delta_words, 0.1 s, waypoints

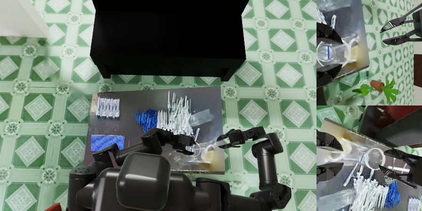R 371 1269 174, -55 82 -14, -24 0 97, 26. L 214 1294 148, 71 68 -18, -23 -1 -97, 47. Camera 1467, 1 95 30, 100 -1 0

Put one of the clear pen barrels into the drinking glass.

R left 8 tipaway 0 close 1 L left 46 up 8 away 10 ccw 5 close 31
